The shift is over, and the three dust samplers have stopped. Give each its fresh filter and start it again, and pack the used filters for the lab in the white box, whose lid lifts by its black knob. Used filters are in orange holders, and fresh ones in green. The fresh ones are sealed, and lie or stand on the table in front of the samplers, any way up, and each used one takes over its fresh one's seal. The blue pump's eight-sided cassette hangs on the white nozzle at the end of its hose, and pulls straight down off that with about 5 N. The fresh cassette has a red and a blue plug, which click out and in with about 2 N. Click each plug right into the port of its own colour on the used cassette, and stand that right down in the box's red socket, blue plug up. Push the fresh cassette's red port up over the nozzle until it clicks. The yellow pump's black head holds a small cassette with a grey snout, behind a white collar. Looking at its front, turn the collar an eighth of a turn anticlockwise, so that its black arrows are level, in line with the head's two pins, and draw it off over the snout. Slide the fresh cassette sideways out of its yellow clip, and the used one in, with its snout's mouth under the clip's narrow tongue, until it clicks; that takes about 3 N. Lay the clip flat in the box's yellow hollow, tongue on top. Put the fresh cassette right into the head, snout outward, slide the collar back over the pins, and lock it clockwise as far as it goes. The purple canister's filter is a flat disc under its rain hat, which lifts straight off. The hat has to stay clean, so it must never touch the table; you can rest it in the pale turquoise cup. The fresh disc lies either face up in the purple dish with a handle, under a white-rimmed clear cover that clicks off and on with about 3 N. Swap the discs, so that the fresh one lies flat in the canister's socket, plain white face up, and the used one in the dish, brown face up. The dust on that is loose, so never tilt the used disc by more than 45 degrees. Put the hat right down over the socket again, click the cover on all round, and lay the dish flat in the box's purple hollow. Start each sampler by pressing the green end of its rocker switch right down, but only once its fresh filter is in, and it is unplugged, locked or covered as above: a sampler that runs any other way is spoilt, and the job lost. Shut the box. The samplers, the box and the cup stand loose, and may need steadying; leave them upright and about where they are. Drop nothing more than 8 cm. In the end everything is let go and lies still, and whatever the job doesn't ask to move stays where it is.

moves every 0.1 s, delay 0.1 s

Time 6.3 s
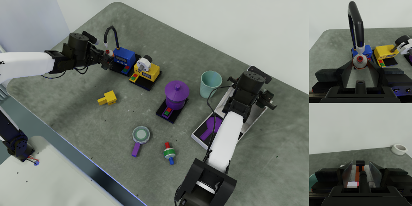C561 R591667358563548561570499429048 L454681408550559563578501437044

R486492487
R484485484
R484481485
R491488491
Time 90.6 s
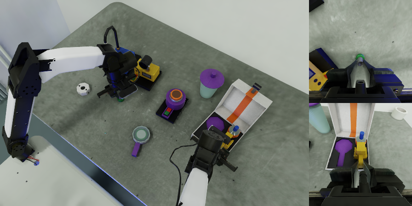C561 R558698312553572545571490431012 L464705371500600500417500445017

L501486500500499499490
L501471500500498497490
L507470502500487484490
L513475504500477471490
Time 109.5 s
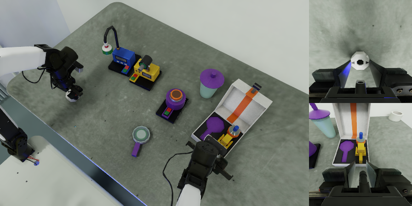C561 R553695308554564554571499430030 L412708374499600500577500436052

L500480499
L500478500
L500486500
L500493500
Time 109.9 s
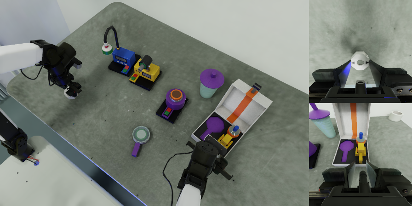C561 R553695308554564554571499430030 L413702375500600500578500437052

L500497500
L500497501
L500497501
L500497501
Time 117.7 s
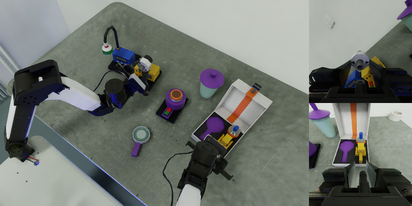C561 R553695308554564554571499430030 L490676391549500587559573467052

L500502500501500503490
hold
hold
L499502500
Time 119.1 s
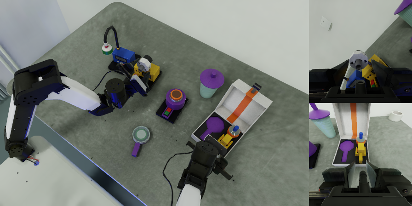C561 R553695308554564554571499430030 L490677391549502587554578468069

L500497499
L492499487
L485499475
L483504478492497496490
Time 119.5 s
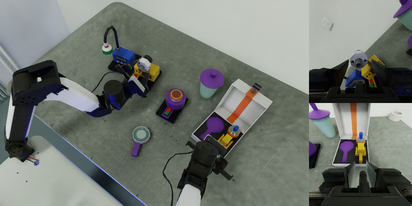C561 R553695308554564554571499430030 L489677387550501587556576467069

L483509489484495493490
L485519502474492490478
L487526510468491489483
L488528513466490488476
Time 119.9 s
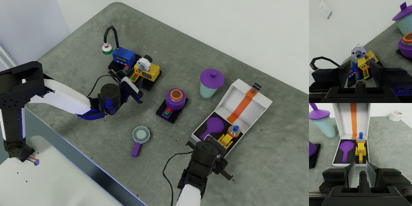C561 R553695308554564554571499430030 L483680384546516588565561455049

L488527513466490488483
L489528511465491487475
L488527511465491487483
L490524509468491488478
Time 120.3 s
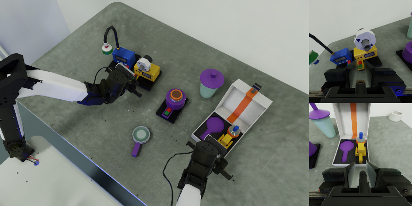C561 R553695308554564554571499430030 L479689389539546579579527445018

L491522507470492489486
L495514503481495494500
L497507500492498498500
L500503499
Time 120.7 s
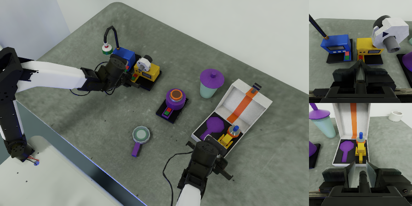C561 R553695308554564554571499430030 L476695392539564566586501448000

hold
hold
hold
L501509499
L502516499
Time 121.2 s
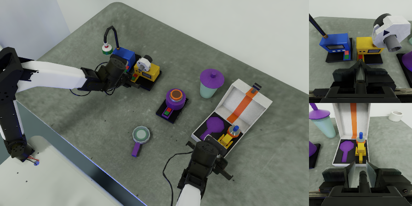C561 R553695308554564554571499430030 L476696392539565565586500448000

L501518498
L500516499
L499514499
L499517498
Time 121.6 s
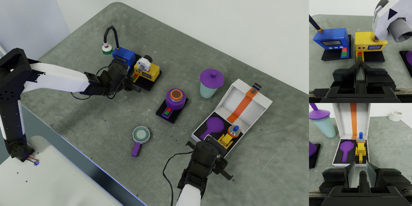C561 R553695308554564554571499430030 L476701391538565566586502449000

L500512500
L500510500
L501498500
L501487501
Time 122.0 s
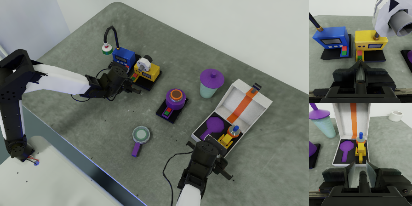C561 R553695308554564554571499430030 L476702391538563567586502449000

L501479502
L501471503
L499482502
L498495501
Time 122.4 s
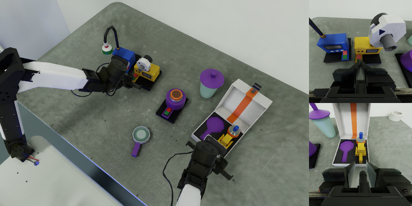C561 R553695308554564554571499430030 L477695391540564565585500448000

L498501500
hold
hold
hold
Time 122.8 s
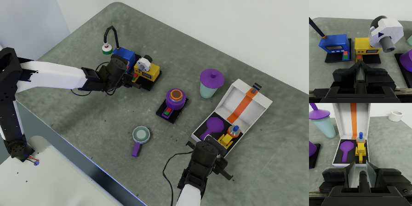C561 R553695308554564554571499430030 L477695391539565565585501448000

R481498500499497500500 L502498486500513502514
R463497500498493501500 L504497471500526502510
R444498499496490503500 L508496455501541503522
R435500497495489503500 L510496446501550503516
R431503496494488503505 L511498440501555503525
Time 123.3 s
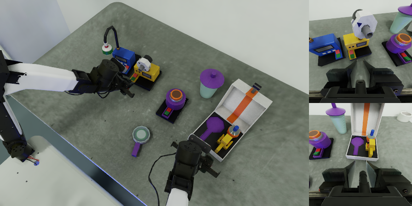C561 R537693309547566559579499439030 L478694379558567547562501422020

R432506495494489503505 L509501438502556504518
R433509494494489503505 L506507436502556504525
R433510495494489503500 L505510435501557504518
R434512496495490503500 L505512436501556503525
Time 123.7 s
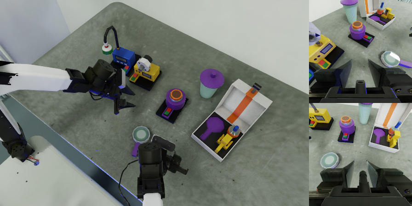C561 R509695309532572561589498455035 L481694357571570499497502400052

R435514497495490503500 L503514436500556503517
R446513498496492502500 L501514443500548503519
R456510499497494502500 L498512452499540502511
R478505499 L496506472499524501506
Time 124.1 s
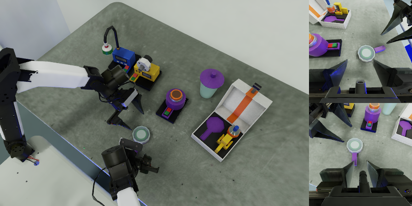C561 R484700308520577561595499470036 L484699337554573458437501422080

R495501499 L495502487499511500500
R502500500 L497499496499503500500
R502500500 L499499497
R502500500 L499499497
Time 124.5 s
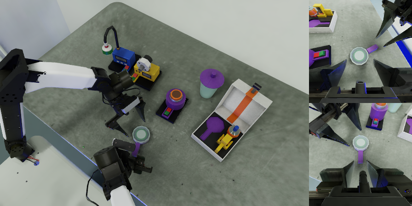C561 R480701308518577561596500471036 L483700332547573451427501432083

R502500500 L499499497
R502500500 L499499497
L500500498
hold
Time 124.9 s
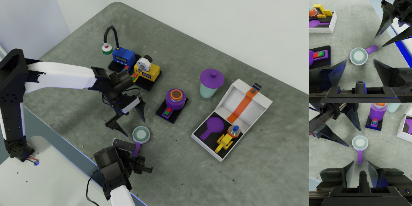C561 R480701308519577560596500471036 L483700331546573450426500432083

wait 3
R501507508 L507506496
R502515515 L513512493500501498500
R502517517501500500500 L515515491
R501514516 L513513492
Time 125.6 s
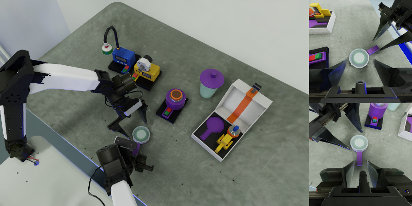C561 R482705311521578559595498469036 L485703330546572449425501433083

R499507510 L507508495
R498502505 L502504499
R497499502500499501472 L500502501501499501472
R498500501500499501472 L499502501501499501472
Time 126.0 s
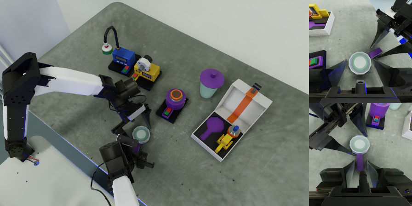C561 R482707314521577560595499468030 L488705327547571448425501434078

R498501500500499501484 L499502502501499501484
R499501499500499500491 L499502502501499501490
R499501499500499500491 L499502501501499501490
R499501499500499500491 L499502501501499501490
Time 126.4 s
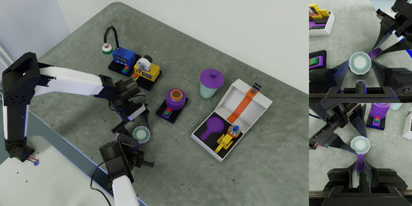C561 R482707314520577561595499469018 L488705327547571448425502434066

L499499501
L499495501
L499492501
L500488500
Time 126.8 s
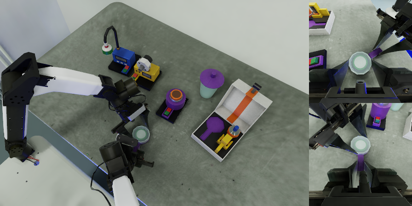C561 R482707314520577561595500470018 L488705327547573450426501433066

R501501499 L501480501
R503501498 L501473500
R504502497 L494470504498501497490
R502501500 L487474509498501497490
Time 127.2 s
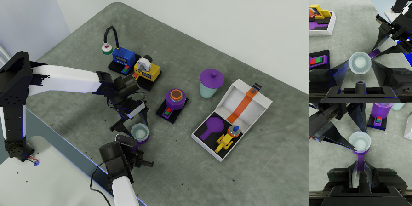C561 R481707314519577561596500470018 L487700328546574451426501432066

R502501500 L490484506498501498490
L497491500498502498490
L501495496498502498490
L502494496498502498490
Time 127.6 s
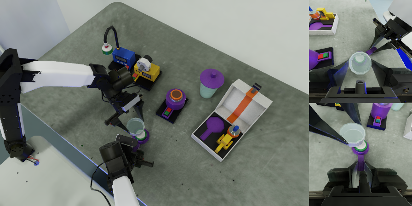C561 R482707314519577561595500470018 L483696332546574451427500432066

L503494497498501497490
L503494497498501497490
L503496498
L501497499
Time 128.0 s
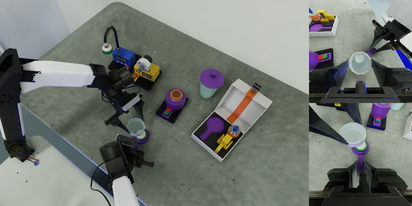C561 R482707314520577561595500470018 L483695331547573450427500432066

L501498500
hold
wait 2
L488497503500490500490
R500500500 L476494505500480500490
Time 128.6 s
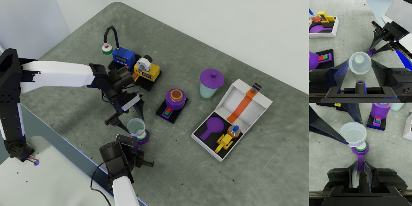C561 R482707314520577561595499470018 L482694330549572450428501431066

R500500500500500500524 L463491511500467501490
R500500500500500500524 L456491516500458501490
R497488495501500500516 L452489518500453500490
R493474492 L452488519500451500490
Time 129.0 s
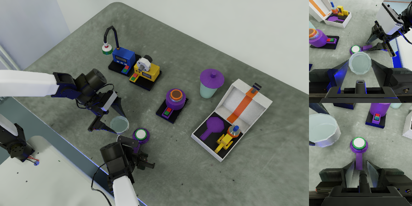C561 R483708313521578559595497469039 L464690333566572478466502406066

R494471494499499502500 L451489520499451500490
R496473499496499503500 L450490520499452501490
R502484519489499505514 L457493516499460501490
R508493536483499507514 L463496514499466501490
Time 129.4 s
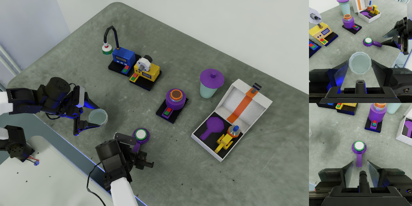C561 R482699313520580556595498469042 L448685338569571513516503401066

R509498536483498507515 L478500510499479501490
R505499527484497506509 L490501507500490501490
R499499513491497504500 L497501505500496501490
R496499503497497502500 L498500504
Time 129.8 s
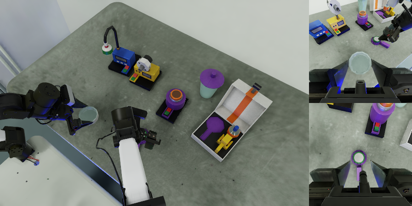C561 R486698325515591539595498468059 L441685340564572526536501407066

R496498501 L499499504
R495497503 L500498504502498499490
R495497503 L500498504
R495497503 L500498503
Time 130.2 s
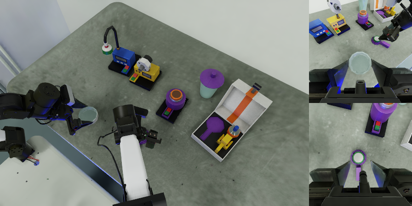C561 R487699325514592537595498469060 L441685340564572526537501407066

R496497503
R497498503
R499499502
hold
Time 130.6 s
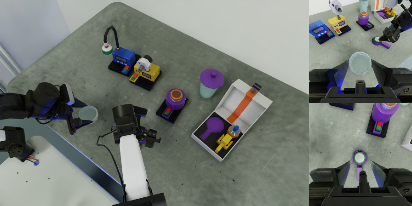C561 R486698325513592537595499470060 L441684340564572527537502407066

hold
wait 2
R500510504
R501519508
R502523508
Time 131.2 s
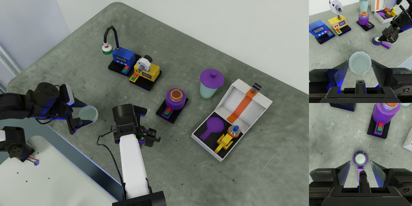C561 R485700327512592538595499470060 L441684340564572527538502407066

R503521508500499500500
R502511505
R501504502
R501501500500500500475
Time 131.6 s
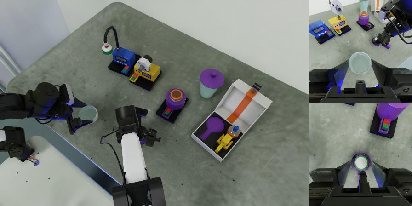C561 R486706329512592538596499471060 L441684340564572527538502407066

R501501499500500500475
R501502499500501500485
R501502499500501500490
R501502499500500500491
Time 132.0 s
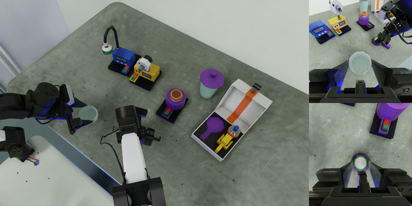C561 R486706329512591539596500471045 L441684340564572527538502407066

R501501499500500500491
R501502499
hold
hold
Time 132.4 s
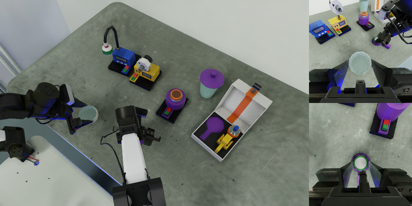C561 R486706329512591539596500471045 L441684340564572527538502407066

hold
R501495499
R500488499
R507481497499503500490
R513473497500505500490
R534476494501513500490
R550483489501520500490
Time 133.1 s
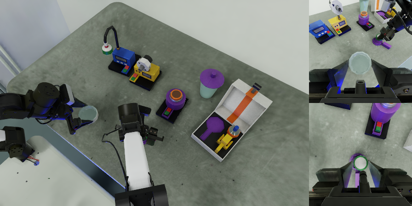C561 R490701328514592537594499467045 L441684340564572527538502407066

R559496487500524500490
R557506486500523499490
R541513490501517499490
R526515497502511499490
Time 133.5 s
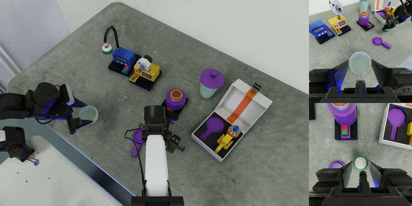C561 R511702322523593529581498442045 L441684340564572527538502407066

R511513503503505500490
R503512504502502499490
R500505504
R500499504
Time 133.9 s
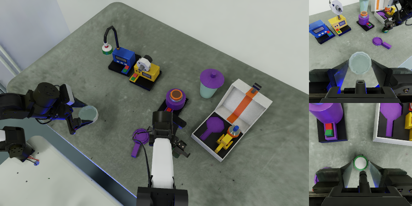C561 R516708321525592529577499437045 L441684340564572527538502407066

R500498502501501500516
R500498502501501500516
R499498502501500500511
R499497502
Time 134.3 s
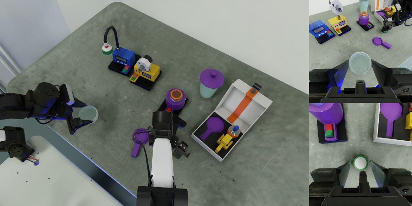C561 R516708321525592529577499436058 L441684340564572527538502407066

R500498502
R500498501
R500498501
R497483497
R494468493
R496465510502494499500
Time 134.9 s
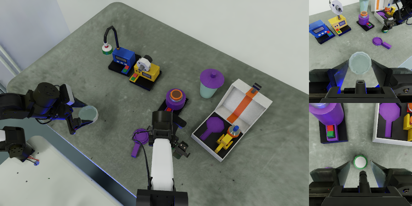C561 R515704321525592530577500436059 L441684340564572527538502407066

R502471526502489498500
R506478546503481497500
R509482557503476497500
R510483563504474496500
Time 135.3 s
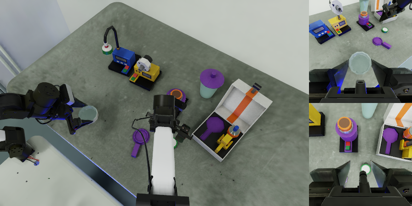C561 R516693334522589539586502449059 L441684340564572527538502407066

R509482563505473496500
R507486553504476497500
R505490543502480497500
R502497522500488498500
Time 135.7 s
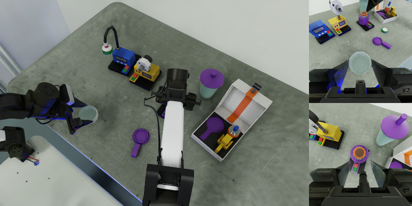C561 R520686358512585551597501476059 L441684340564572527538502407066

R499502505499494500500
R498503499498497500500
R499502500
R500502501
